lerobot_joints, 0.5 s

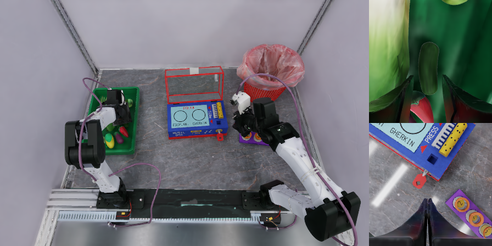R joints 20 60 51 -33 -15 -12, 263 -170 187, 59 49 -64, 63 -78 -1, 0. L joints 5 99 57 -18 -5 -9, 372 339 29, 48 12 -87, 24 -97 0, 39. Camera -159 7 949, 49 3 -87, 1 -100 -3
{"right_j1.pos": 20.0, "right_j2.pos": 59.8, "right_j3.pos": 51.3, "right_j4.pos": -32.7, "right_j5.pos": -14.7, "right_j6.pos": -12.2, "right_grip.pos": 0, "left_j1.pos": 4.8, "left_j2.pos": 99.5, "left_j3.pos": 57.3, "left_j4.pos": -18.1, "left_j5.pos": -5.2, "left_j6.pos": -8.8, "left_grip.pos": 47}

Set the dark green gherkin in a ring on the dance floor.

{"right_j1.pos": 20.0, "right_j2.pos": 59.8, "right_j3.pos": 51.3, "right_j4.pos": -32.7, "right_j5.pos": -14.7, "right_j6.pos": -12.2, "right_grip.pos": 0, "left_j1.pos": 4.8, "left_j2.pos": 101.5, "left_j3.pos": 57.9, "left_j4.pos": -18.4, "left_j5.pos": -4.8, "left_j6.pos": -8.2, "left_grip.pos": 9}
